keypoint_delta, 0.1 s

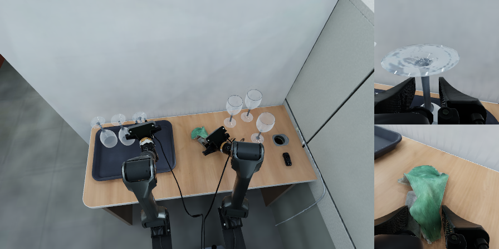R 83 1026 553, -49 63 61, 77 -2 64, 52. L -245 902 593, -30 21 93, 95 -1 31, 36. Camera 1047, -2 84 54, 100 3 0

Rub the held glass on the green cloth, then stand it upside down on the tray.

R501498499465497476528496528 L501499497519500506481500493
